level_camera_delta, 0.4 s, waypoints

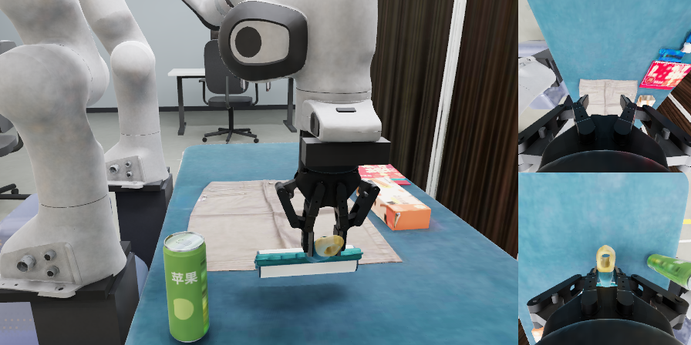R 87 260 492, -1 100 0, -100 -1 -8, 29. L -10 147 1283, 4 90 -44, 100 0 9, 63. Camera 408, 0 31 95, 100 0 0

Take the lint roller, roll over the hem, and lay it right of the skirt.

R525556457552497504471 L500500500500500500501
